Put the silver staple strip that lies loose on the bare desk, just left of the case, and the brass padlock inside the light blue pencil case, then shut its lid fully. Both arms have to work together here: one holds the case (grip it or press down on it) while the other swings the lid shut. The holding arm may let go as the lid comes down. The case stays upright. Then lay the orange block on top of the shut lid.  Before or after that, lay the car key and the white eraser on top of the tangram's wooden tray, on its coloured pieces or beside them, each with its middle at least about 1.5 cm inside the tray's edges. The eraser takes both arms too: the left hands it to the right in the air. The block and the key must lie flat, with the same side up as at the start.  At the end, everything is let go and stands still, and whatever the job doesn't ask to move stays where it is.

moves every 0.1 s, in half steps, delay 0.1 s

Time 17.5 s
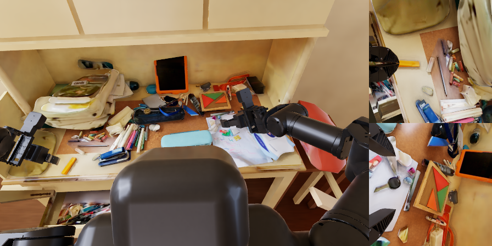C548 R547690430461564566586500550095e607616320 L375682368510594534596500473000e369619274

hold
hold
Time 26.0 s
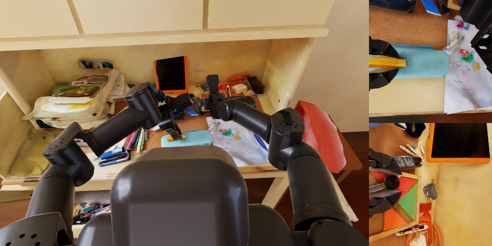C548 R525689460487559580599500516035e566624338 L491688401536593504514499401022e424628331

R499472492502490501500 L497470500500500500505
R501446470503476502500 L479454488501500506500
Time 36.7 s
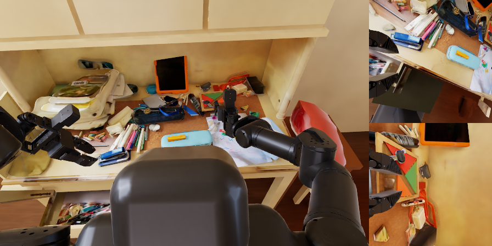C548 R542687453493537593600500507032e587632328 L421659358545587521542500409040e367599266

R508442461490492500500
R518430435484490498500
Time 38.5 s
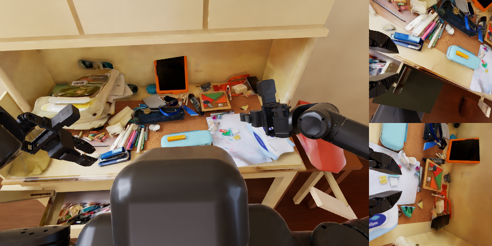C548 R560661405480565574597500526033e625605298 L421659358545587521542500409040e367599266

hold
hold
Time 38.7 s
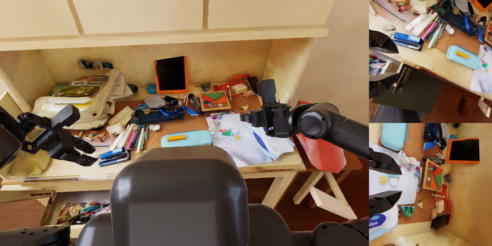C548 R560660405480564574597500526033e625605298 L421659358545587521542500409040e367599266

hold
hold
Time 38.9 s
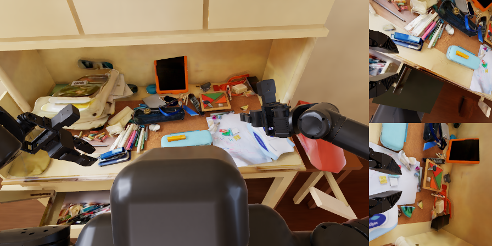C548 R560660405480564574597500526033e625605298 L421659358545587521542500409040e367599266

hold
hold
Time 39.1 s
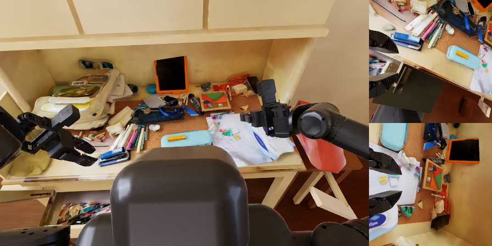C548 R560660405480564574597500526033e625605298 L421659358545587521542500409040e367599266

hold
hold
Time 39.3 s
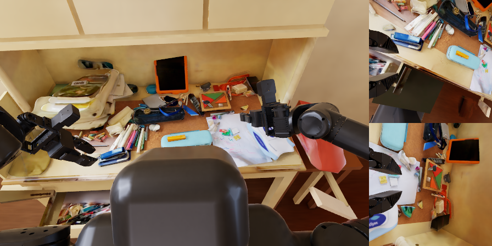C548 R560660405480564574597500526033e625605298 L421659358545587521542500409040e367599266

done
